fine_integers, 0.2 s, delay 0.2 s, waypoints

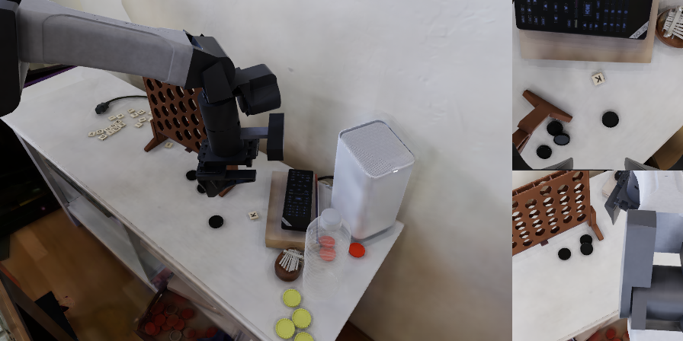R 453 -191 111, 10 -3 -99, -77 -64 -6, 58. Camera 192 -574 573, 51 51 -69, 70 -71 -1
45289,-19094,11120,-28290,13273,-1627,5831

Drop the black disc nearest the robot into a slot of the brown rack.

44859,-19798,6720,-28051,13987,-669,5919
